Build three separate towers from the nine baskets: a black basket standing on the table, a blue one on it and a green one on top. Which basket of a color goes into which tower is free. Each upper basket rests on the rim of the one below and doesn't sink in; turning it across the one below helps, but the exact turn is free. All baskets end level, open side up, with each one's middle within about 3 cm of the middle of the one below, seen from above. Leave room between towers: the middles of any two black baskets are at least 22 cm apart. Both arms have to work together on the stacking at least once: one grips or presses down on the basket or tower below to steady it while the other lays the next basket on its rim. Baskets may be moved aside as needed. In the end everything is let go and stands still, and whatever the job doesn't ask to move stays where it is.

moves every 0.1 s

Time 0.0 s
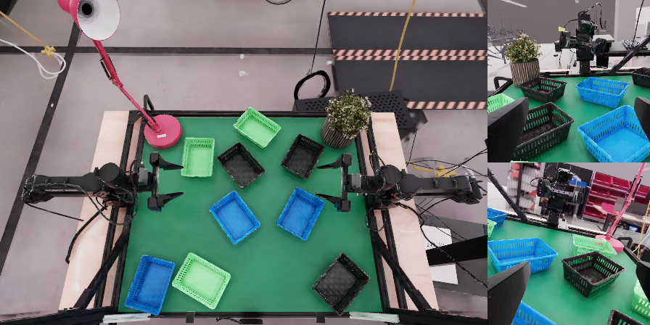C567 R557716326401504511509477597079 L454712326600499506506505400079

R501503500497501496460 L498502495500501504460
R501505500494503492460 L495505490500502507460
R502510500489506485466 L491509482499503513466
R504514500486508480485 L488512477499505518486
R505516499482510476495 L484513470498506523495
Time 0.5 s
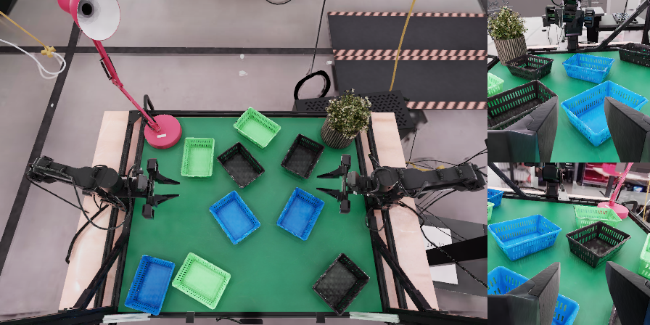C567 R558720326405529516514491599033 L450716318598520499498504400033

R506518498480511473500 L482516466498507526500
R506518498479511471500 L477520458498508531500
R506519498479511471500 L474523452498509536500
R506519497479511471500 L471524447497510539500
R507519497479511471500 L470524445497510540500
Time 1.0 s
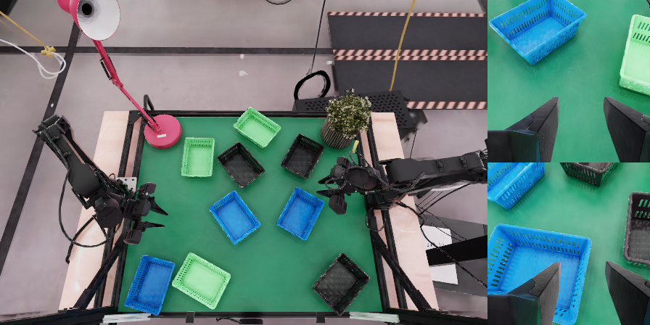C567 R561729325435575512534514593033 L438727295569571483483493402033

R507517497481510473500 L470523446497511538500
R506515497483509476500 L472521450497511536500
R504511498488506483500 L480515464498508527500
R503507499491504488500 L486509474498505519500
R502504499496502494500 L493505488500502509500
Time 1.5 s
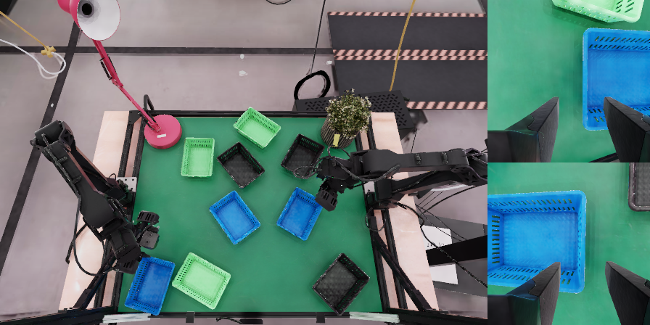C567 R563735324464593498551521584033 L428735276525593475475481405033

L498502496500500503500
hold
hold
hold
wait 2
R496509501 L502510497
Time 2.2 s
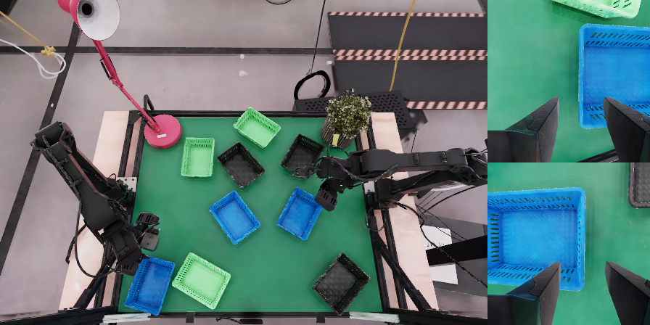C567 R563736324465594498551520584033 L427736275524594475476481405033

R492519501 L503519493
R487534501 L507534489
R483544500 L510543486
R486538500 L508539489
R489528499 L506528492499501500500
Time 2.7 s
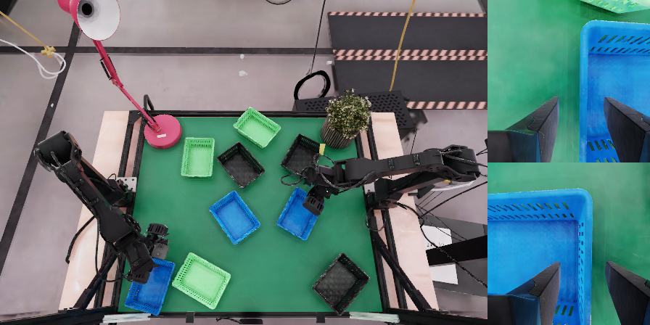C567 R557752324466594498551520583033 L431753270524594475476481405033

R494514499500500501467 L503514496499501500468
R498505500500500501467 L501505498500500500468
R499500500500500501480 L500501500500500500481
hold
hold
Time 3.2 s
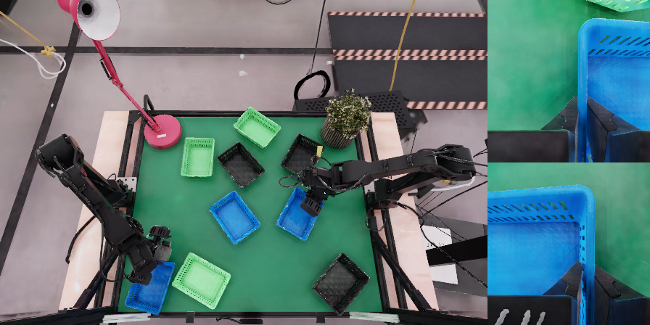C567 R556755323465593498551521583002 L432755269523594474476479405003

hold
R501492500 L500492501
R501484500 L499484501
R500469501 L500470500
R499459500 L501460499
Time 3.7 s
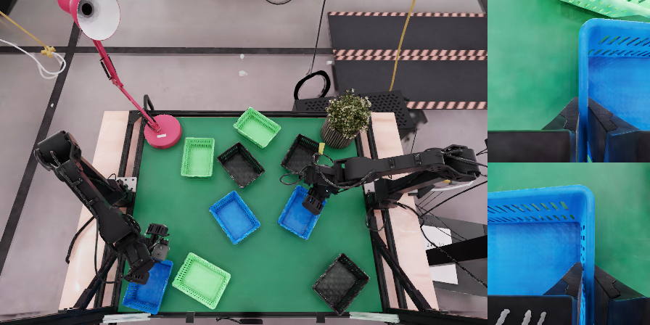C567 R557747324465594499551520583002 L431747270523594475476480405002

R499460499 L501460499
R500466499 L500466500
R500481499 L500481500
R499493499 L500493499
hold
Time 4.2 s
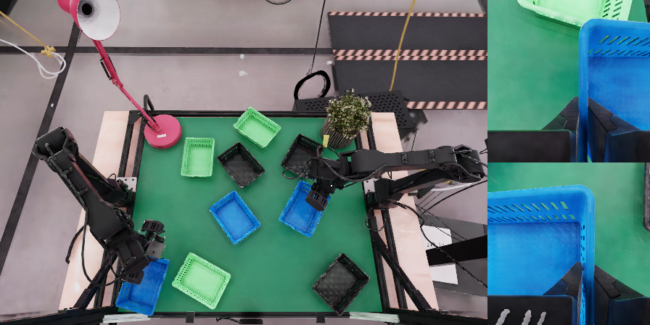C567 R557736324465594499551520583002 L431737270523594474475480405002

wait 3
R501498494500498500499 L505495507500494499499
R502497489500495500499 L510492515500489500499
R505496480499492500499 L518485529500479500499
R507495474499489500499 L524479539499472500499
R509494464499485500499 L530477548499465499499
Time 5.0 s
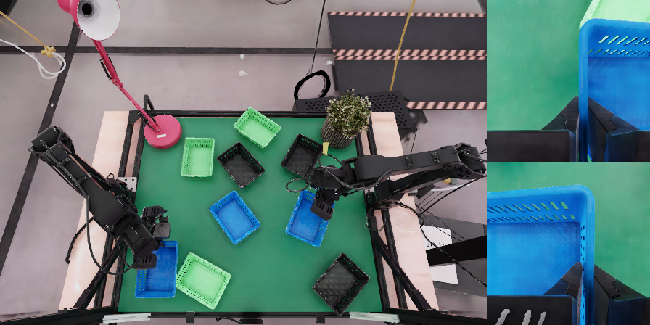C567 R559735315466594494540521589002 L439730282531594483507480402002

R510492458499482500499 L532479553499462499499
R511493453499481500499 L533487556499462500499
R512494452499481500499 L534493558499462500499
R512497452499480501499 L535499558500462500499
R512500452499480501499 L535500558500462499499
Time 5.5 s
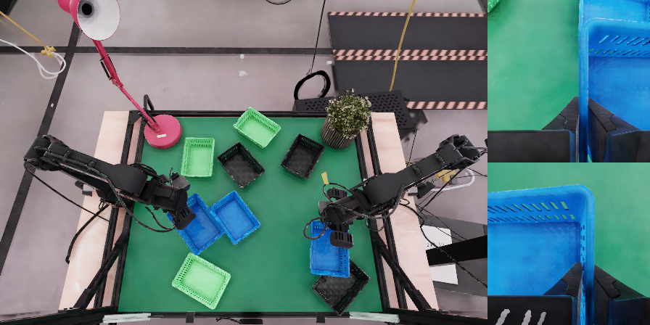C567 R565732291470593481508522597002 L456725311536593505566479427002

R511505453499481500499 L535505557499461499499
R511507455499481500499 L534510557499461499499
R510507462499484500499 L534514557499461499499
R508506467499486500499 L534516557499462499499
R505505477499491500499 L531516552499465499499
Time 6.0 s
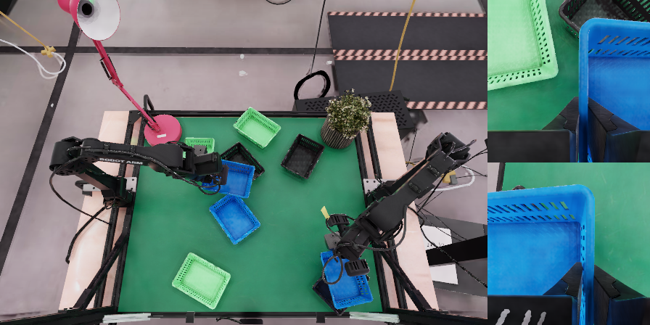C567 R570735272477593472481524595002 L473731339526593526596477484002

R504503483499493500499 L529514547499467499499
R502501492500497500499 L521510534499476499499
R500500497 L515507525500483499499
L507504511500492500499
L502501504
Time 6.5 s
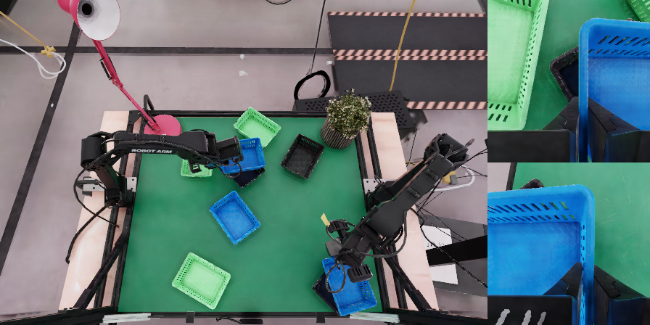C567 R570736269478593471477524594002 L481736353517593533596476516002

hold
hold
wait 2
R500504499 L500505499
R500509499 L500510499500501500499
R500512500 L499513499
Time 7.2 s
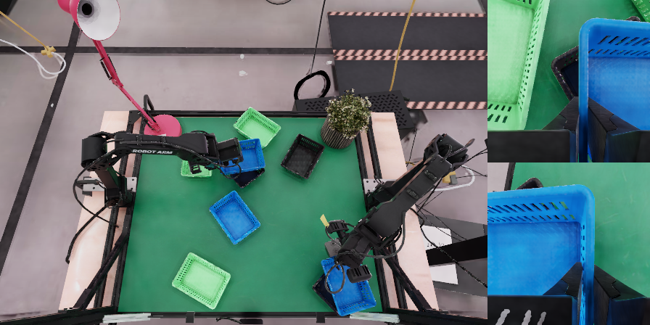C567 R570738269478593471477524594002 L481738353518593533596476516002

R500512499 L499513499
R500508500 L500508499
R501505500 L500504500
R501501500499499500531 L500502500500500500531
R500500500499500500531 L500500500500500500531
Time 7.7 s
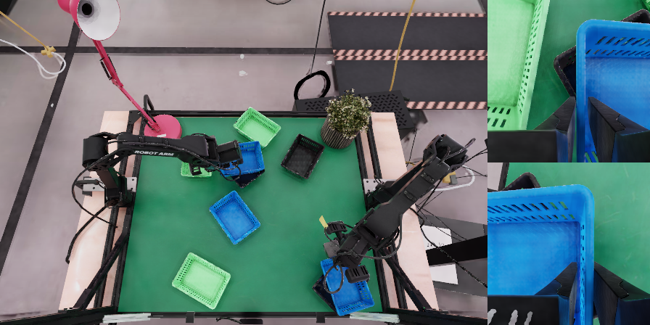C567 R570741269478593470477525594018 L481741352518593533596476515018

R500500500500500500523 L500500500500500500523
R500500500500500500505 L500500500500500500505
hold
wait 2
R500491502 L498494500
R499482504 L497488500
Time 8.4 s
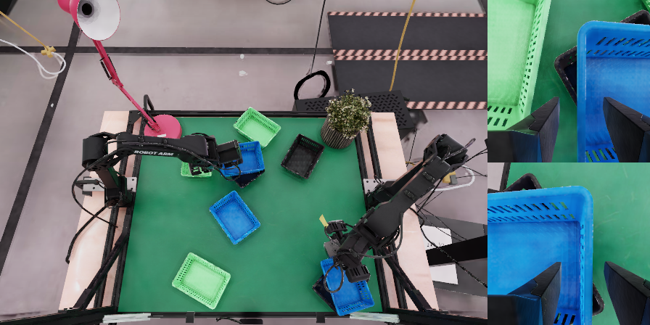C567 R570739269478593470477525594031 L480740352517593533596477515032

R498472513501499500500 L493479500
R498466519502497500500 L491471499
R498477536506491501500 L481477502500502500500
R498491551510487501500 L473486504500504501500
R500502562513484501500 L461499506500506501500
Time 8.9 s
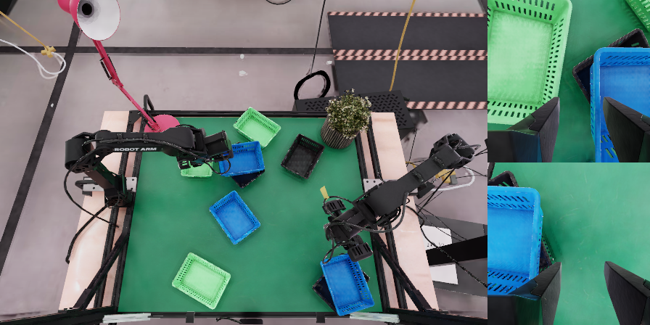C567 R569729286481595477464515592031 L471730353518593532597477512032

R500504565513483501500 L455507507500507502500
R500506566513482501500 L452511508500507502500
R500506566513482500500 L452511508500508502500
R499505566514483500500 L457510507500507501500
R499505567514483501500 L463509505500506501500
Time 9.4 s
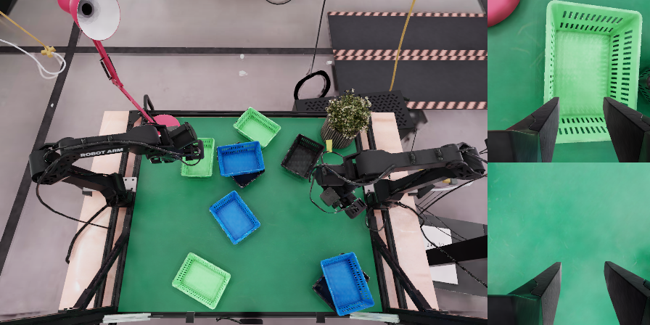C567 R569731319485599493438496579031 L449734357520594529598480500032

R499505567514482500500 L474506504500504501500
R500505567513482500500 L482505503500503501500
R500504561512484500500 L492502501
R499503557511485500500 L497501500
R499502541509489500500
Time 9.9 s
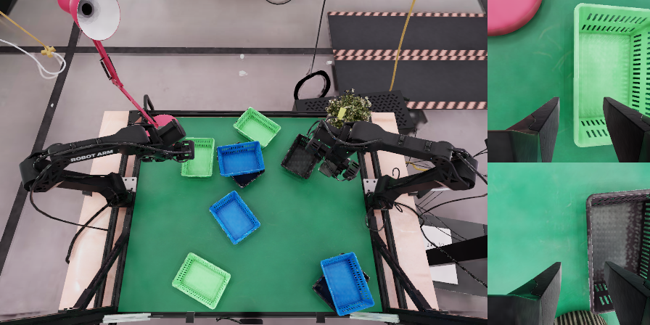C567 R569734349484598508419482556031 L442736358520594529598480496032

R499501529506492500500
R499501513503497500500
R500500505
hold
hold
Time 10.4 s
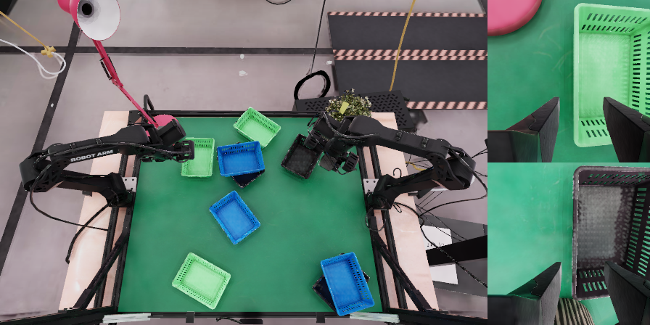C567 R568734354483598511416480551031 L442736358520594529598480496032

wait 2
R498510501 L502509503
R497521502 L504519505
R494537504 L507535510
R492548506 L510544513
R493542505 L508538511
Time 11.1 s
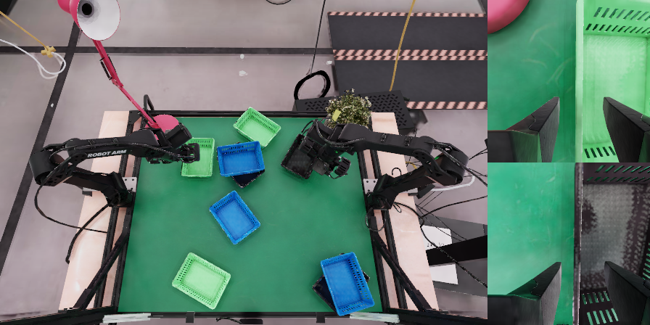C567 R566749356483598511417480551031 L445750362520594529598480497032

R494531504 L506529508
R496515502500500500469 L504515504500500500468
R499506500500500500469 L501505501500500500468
R500501500500500500481 L500500500500500500481
hold
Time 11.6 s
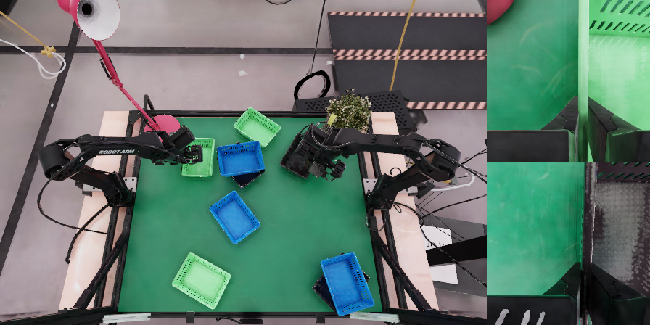C567 R565755357483598511417480551003 L447755363520594529598480497003

hold
hold
R499492499 L498492500
R499483498 L497483500
R494468494 L492469501
R490458490 L486460501
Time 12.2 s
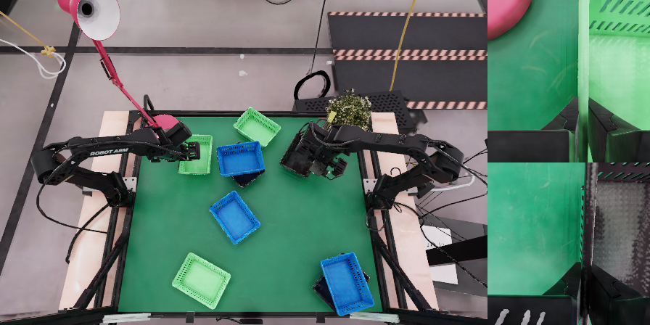C567 R563747355484598510416481551002 L444747363520594528598480497003

R487460488 L483462500
R487468488 L483468500
R492483493 L490483500
R497493498 L497494501
hold
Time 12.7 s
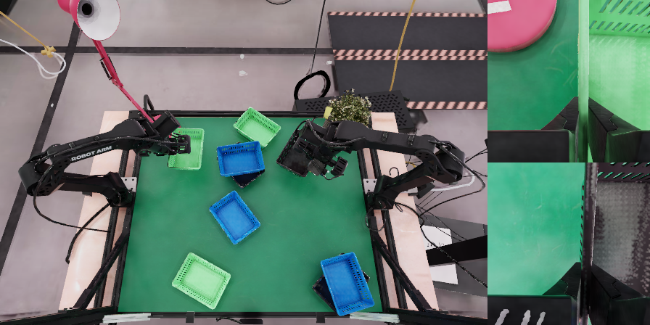C567 R560736351484598511417480552002 L439737363520594529598480497003

hold
hold
R498502493500497501499 L505490499500501500499
R496504486500495501499 L509481499500503500499
R491508473500491501499 L519464498500506500499
R488511463500489501499 L524453497500508500499
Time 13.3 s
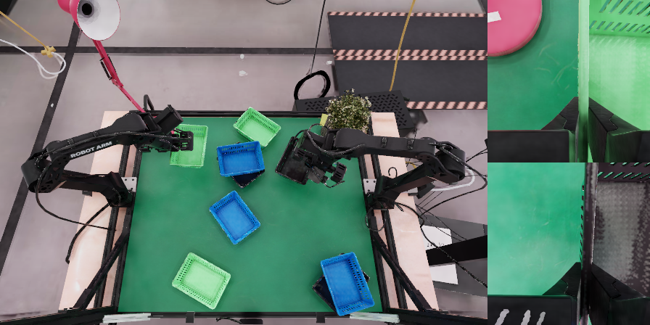C567 R557739344482598509412480543002 L444727363521594527598480492003

R486514452500485501499 L539450496500510499499
R485515447500483501499 L549456495499511499499
R484516444500483501499 L560478494499512498499
R484516444500483501499 L565496494499512498499
R485514450500484502499 L562514495500510499499
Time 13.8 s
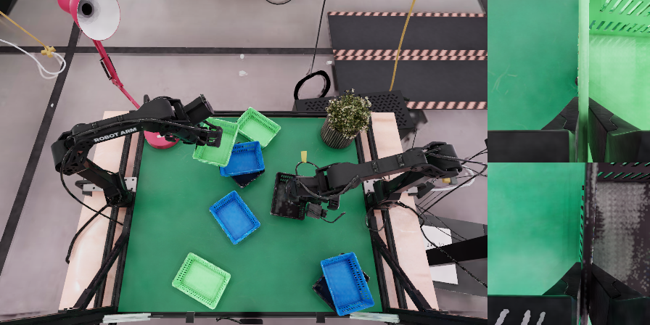C567 R550746317479598503404478516002 L471715360528594521594478473003

R487512455500486501499 L558520495500509499499
R491509468500490501499 L541519496500507499499
R493506478500493501499 L528513498500505499499
R496503489500497500499 L513506500
R498500496 L505502500
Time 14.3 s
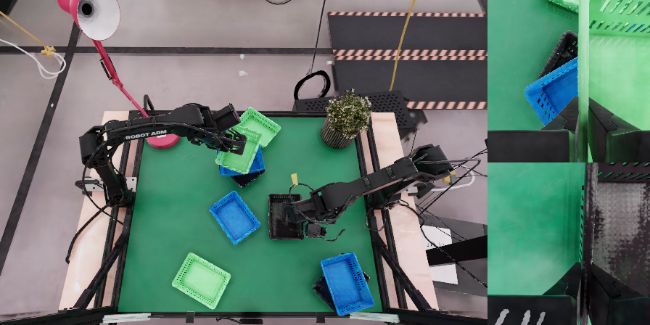C567 R547750305478597501403478503002 L487722359531593518591477465003

hold
hold
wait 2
R499504501 L501505500
R500509501 L501510499
R500511500 L501512500
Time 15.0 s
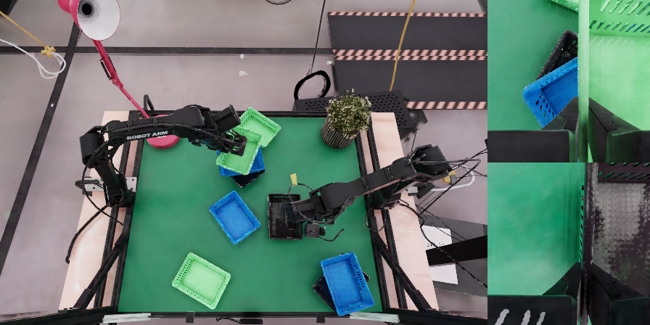C567 R547752305478597501403478503002 L487724359531593518591477465003

R500511500 L501512500
R500508500 L500507501
R500504500 L500505500
R500501500500500501531 L500501500499500500531
R500500500501500500531 L500499500499500499531
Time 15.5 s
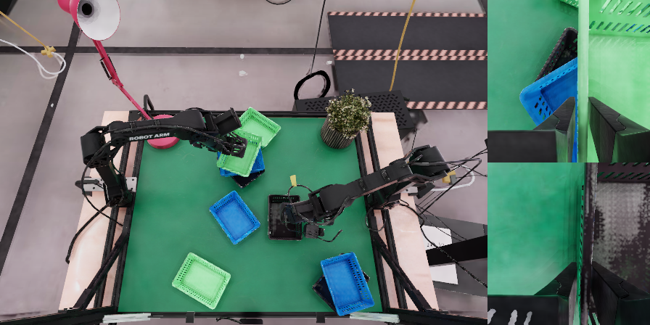C567 R547755305477597501403477503018 L487727359531593518591477465019

R500500499500500500523 L500499501500500499523
hold
hold
hold
hold
R502490500 L498491500
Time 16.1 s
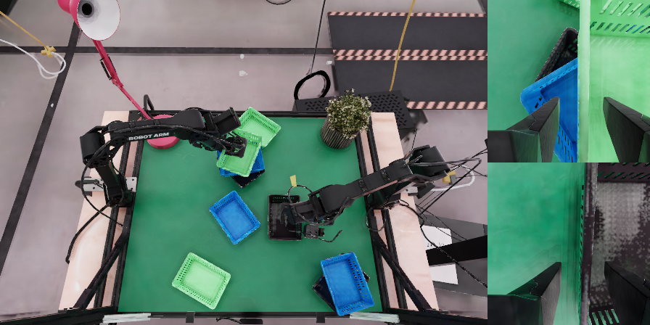C567 R547754305477597501403477503032 L487727359531593518591477465032

R505481501 L495482500
R506469502496501501500 L491469495501502500500
R508463504492502501500 L489461489501503499500
R503472508481506503500 L486469468503508498500
R499483511472508504500 L484479451506512497500
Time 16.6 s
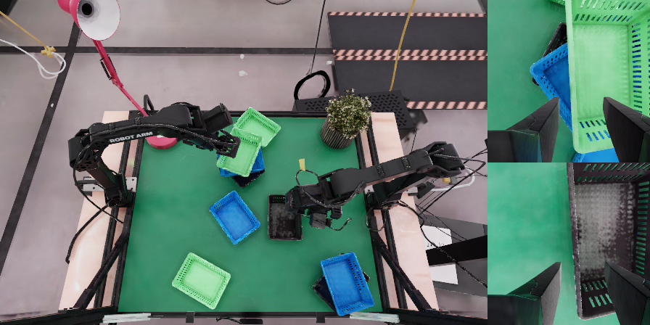C567 R549741308474596485404476514032 L482712350534592518587476457032

R497493515465510505500 L483494440507515496500
R495494517463511506500 L482501438507516495500
R494496518462512506500 L484522445508517496500
R494497519462512506500 L487538452508518496500
R495499518464511505500 L492550467507516496500
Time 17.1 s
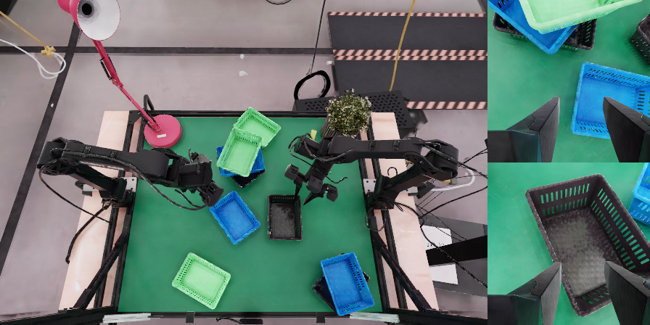C567 R546738317457566439413487547032 L474722323546587518569478431032

R495498516466510505500 L494552476507514496500
R496499512475508504500 L497540486505509497500
R498499509483506503500 L498528490503507498500
R499499504492502501500 L499512496501503499500
L499504499
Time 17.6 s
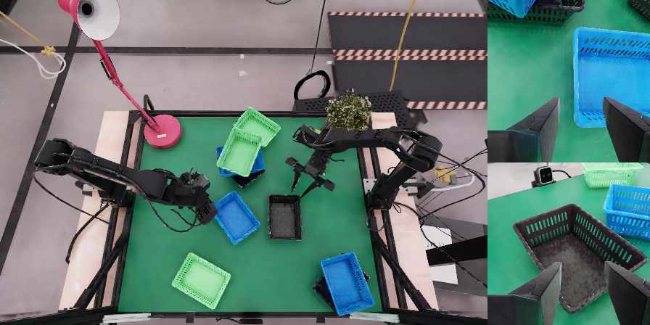C567 R544737321447541426419501559032 L473736317552584517558480421032

hold
hold
hold
L507508502
L512517504
L519530506
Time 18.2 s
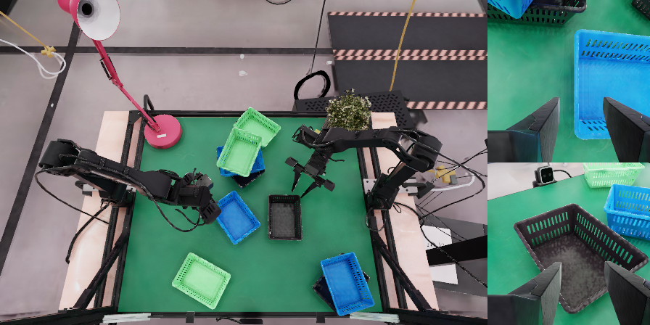C567 R544737321447541426419501558032 L476741318552584517558480421032

L524539506
L520536506
L515526504
L507515502500500500468
L503505500500500499468
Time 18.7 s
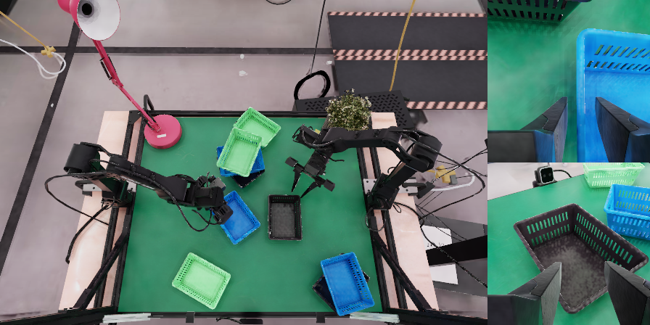C567 R544737321447541426419501558032 L484754320552584517558480421012

L500501499500500500481
hold
hold
hold
L499493500
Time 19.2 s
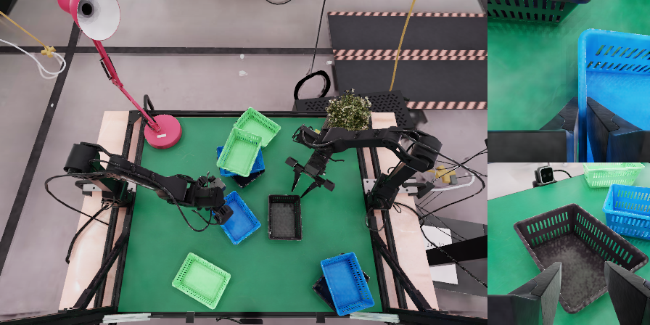C567 R544737321447541426419501558032 L484753320552583517558479421004

L499485500
L499471500
L500460500
L501459500
L500465500
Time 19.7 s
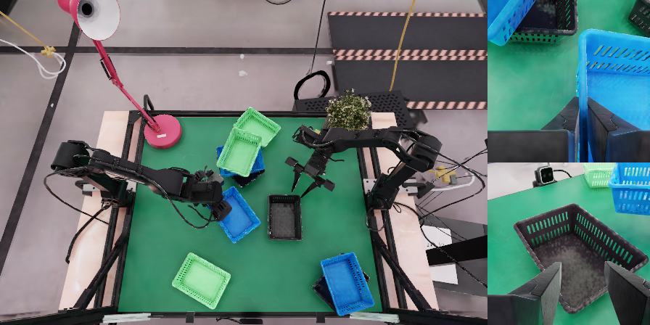C567 R544737321447541426419501558032 L483739320551584517558480421003

L500480499
L500493499
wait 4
L501498500
hold
R498506497 L504497493500499499498
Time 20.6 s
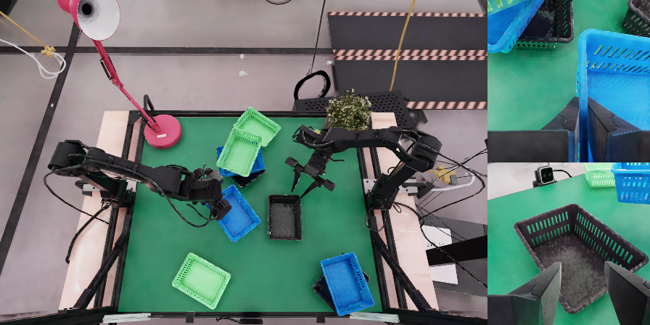C567 R544738321447541426419500558032 L483735320552584517558480421003

R496513493 L506495485499497499498
R495519492500501500500 L514491472499493499498
R495521492 L519489463498491499498
R497516495 L533489463498488498498
R498510498 L544491470498486497498
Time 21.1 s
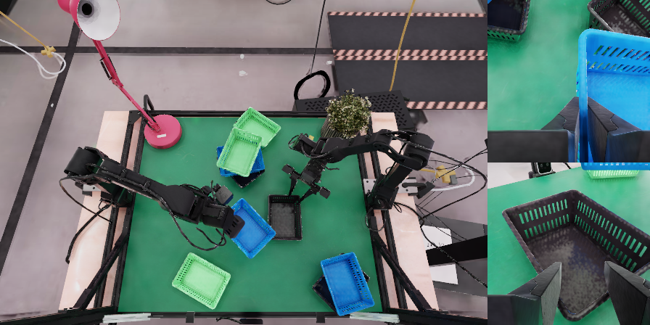C567 R542746318447541426419500559032 L494731305551583523568477431003

R500506500 L553497491498486497498
R500505500 L555503510498486498498
R500503500 L550506524498488498498
R501502500 L543507526498490498498
R501502500 L530507522499493499498
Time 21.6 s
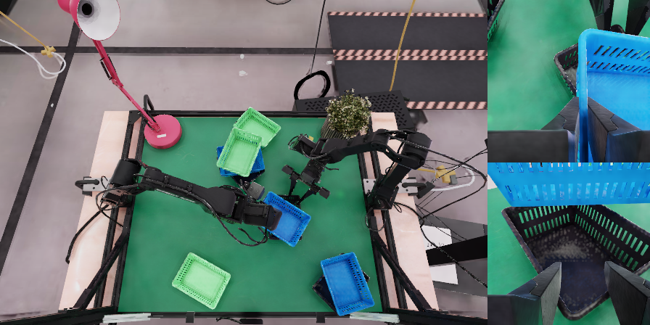C567 R542746318446540426419500559032 L518733312548582531580472447003

L521504516499495499498
R501502500 L509502507
L503502502
hold
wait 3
L500506500
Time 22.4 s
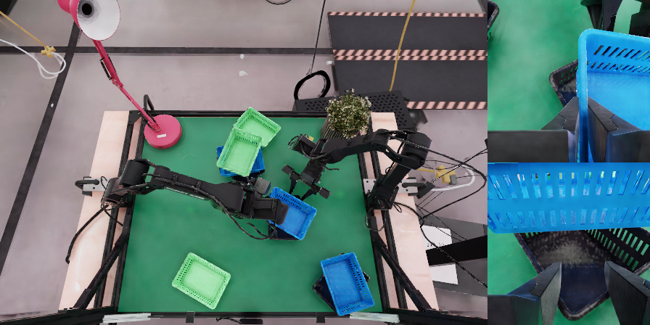C567 R542746318446540426419500559032 L521734315548582532582472450003

L500511498
L501514499
L501514499
L501509500
L500505500
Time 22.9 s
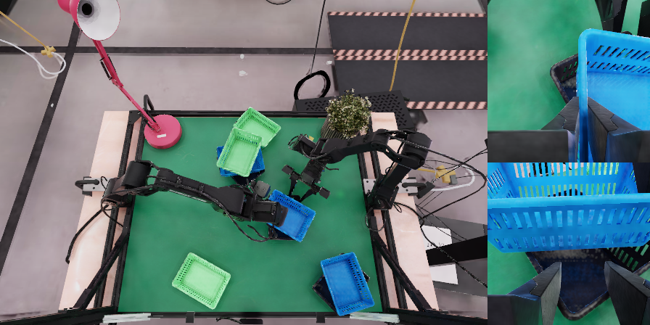C567 R542746318446540426419500559032 L522740314548582532582472450003

hold
hold
L500501500500500501530
L500501501500500501530
L500499500500500500523
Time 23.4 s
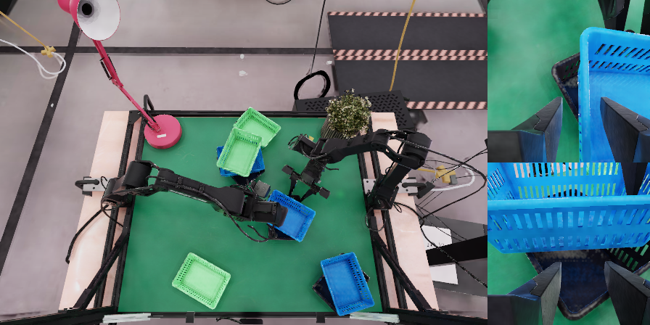C567 R542746318446540426419500559032 L522740314547582532582472450030

L500499499500500499505
hold
hold
hold
hold
R501502500
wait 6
R500497500 L498491501
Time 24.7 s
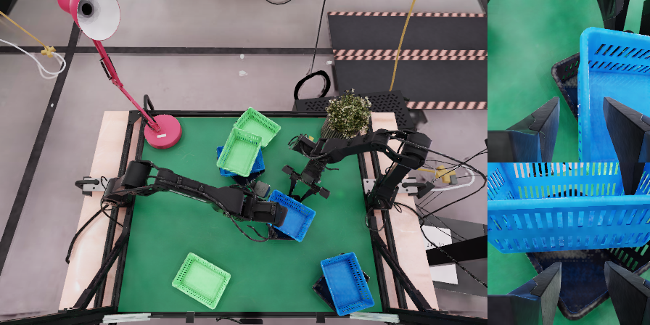C567 R542746318446540426419500559032 L521740314548582532582472450032

R500492500 L496481503
R502488503 L491469501500503500500
R503485507 L485462499501506499500
R502479519504501499500 L474475487502516498500
R502474528508501498500 L465490477503525496500
